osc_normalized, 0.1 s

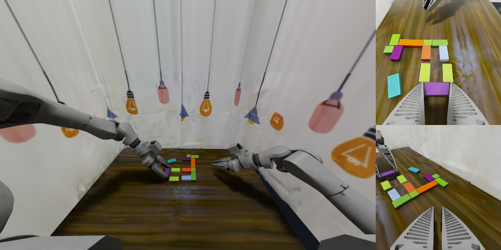R 363 -149 69, 51 57 -64, 75 -66 0, 15. L 333 151 41, -1 -57 -82, -100 1 0, 57. Base. Camera -122 25 585, 89 -1 -45, 0 -100 1

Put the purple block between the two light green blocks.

[0.000, 0.000, 0.000, 0.000, 0.000, 0.000, 0.73, -0.009, 0.001, -0.020, 0.000, 0.006, -0.002, 0.22, 0.000, 0.000, 0.000]
